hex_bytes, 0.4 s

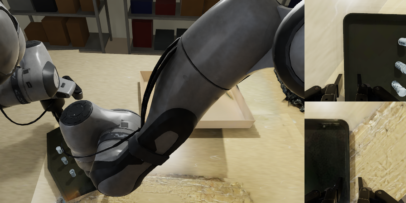R -148 686 306, 2 100 2, 64 0 -77, 31. L -342 684 536, 2 100 -5, 64 -5 -76, 30. Camera 706, 0 72 70, 100 0 0

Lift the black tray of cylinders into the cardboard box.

7FD8007FA7F980E7FAA507F87FF80080680B7F3A6D
